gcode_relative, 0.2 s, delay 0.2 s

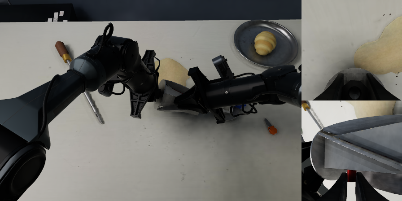R 372 -57 92, 15 80 -58, -35 -51 -79, 9. L 408 14 74, 17 -31 -94, 94 -23 25, 26. Camera 66 22 640, 49 -1 -87, -1 -100 0

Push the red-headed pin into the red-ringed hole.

T1 G91 G1 X-1.6 Y-2.3 Z2.4 A-0.1 B0.1 C0.1 S24.1
T2 G91 G1 X0.6 Y0.2 Z0.4 A0.0 B0.0 C0.0 S0.2
